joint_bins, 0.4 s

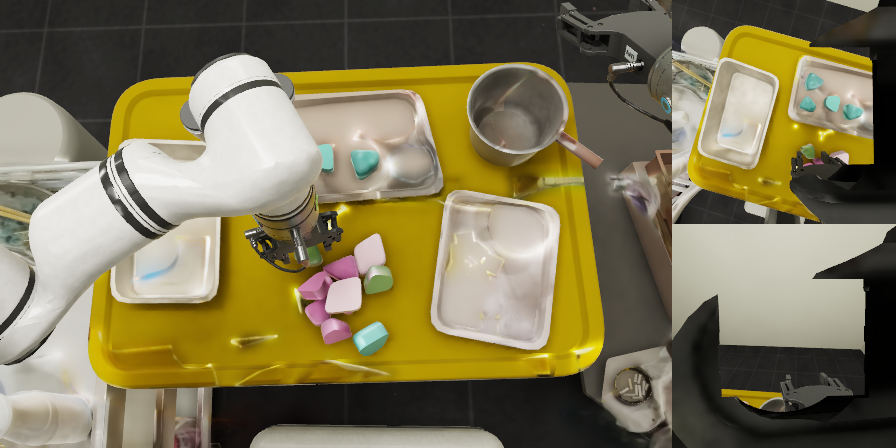R joints 29 121 -67 -109 -162 -80 175, 521 -225 179, 81 13 -58, 15 -99 -2, 62. L joints -64 -105 116 77 123 101 -258, 323 79 38, 0 0 -100, 30 -95 0, 43. Camera 164 4 700, 27 6 -96, 0 -100 -6

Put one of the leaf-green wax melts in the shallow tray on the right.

128 128 128 128 128 128 128 255 130 126 128 127 131 126 129 175
